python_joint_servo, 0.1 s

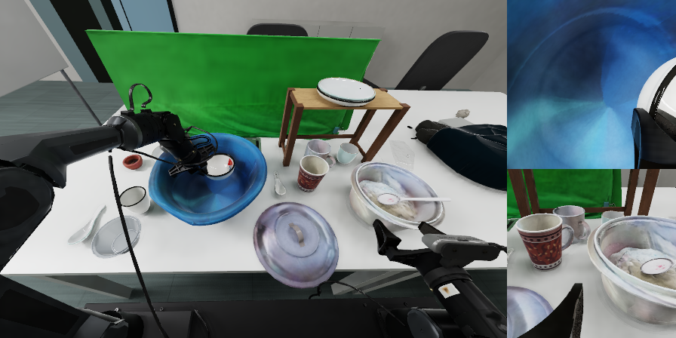R joints -2 0 2 -7 18 5, 178 -315 152, 96 -7 -27, -6 -100 2, 100. L joints -12 101 -72 -9 48 -39, 386 192 112, 28 -18 -94, 50 -81 31, 7. Camera 6 43 527, 68 -3 -73, -1 -100 3
right.servo_j([-0.038, 0.005, 0.033, -0.119, 0.317, 0.087])
right.gripper.move(0.100)
left.servo_j([-0.216, 1.755, -1.259, -0.153, 0.830, -0.681])
left.gripper.move(0.007)

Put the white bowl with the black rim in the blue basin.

left.servo_j([-0.247, 1.784, -1.271, -0.125, 0.785, -0.726])
left.gripper.move(0.000)
